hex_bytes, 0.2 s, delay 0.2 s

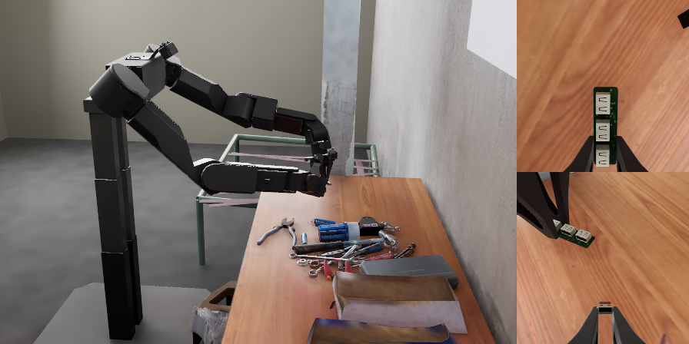R 223 748 1871, 52 50 70, 81 -1 -59, 9. L 240 752 1980, 16 95 -27, -91 4 -42, 15. Camera 794, 0 34 94, 100 0 0

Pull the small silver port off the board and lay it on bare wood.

7B97FC82E8097F4803FFF7D07F385B7F07E17C2FFF
